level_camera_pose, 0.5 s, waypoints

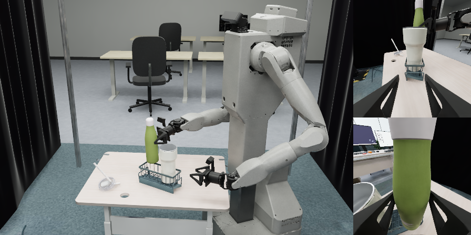R -138 767 1734, -72 16 -67, -68 0 73, 71. L 93 870 1548, -86 5 51, 51 1 86, 58. Camera 1012, 0 34 94, 100 0 0
R465692684428516433432500573071 L523717637414505551551501586058

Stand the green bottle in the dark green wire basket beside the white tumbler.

R464690680429514431431500572029
